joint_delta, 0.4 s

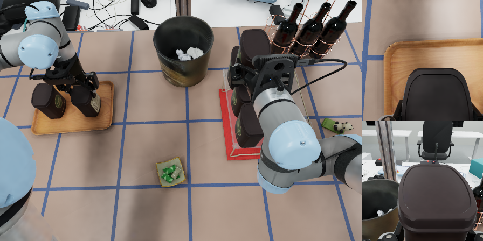R joints 100 -82 130 -206 -99 2, 586 -174 303, 92 2 -38, 2 -100 1, 67. L joints -79 -122 -83 -80 93 189, 623 374 89, -26 -1 -97, -2 100 0, 73. Camera 183 1 804, 42 3 -91, -1 -100 -4

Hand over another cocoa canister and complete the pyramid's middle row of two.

R501494506500499501520 L500505503493500500458
